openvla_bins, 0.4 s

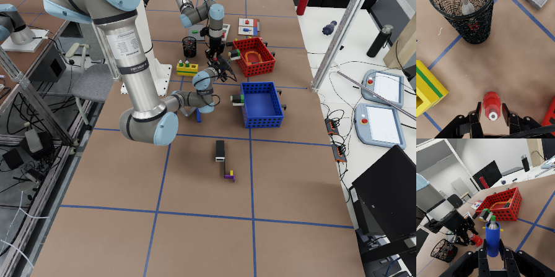R 76 -388 1352, 35 -43 83, 65 75 11, 29. L 40 -488 1534, -1 58 81, 76 -52 39, 50. Camera 1014, 1 -58 -82

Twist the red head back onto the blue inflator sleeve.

128 128 128 128 128 128 0 128 128 128 128 128 128 145
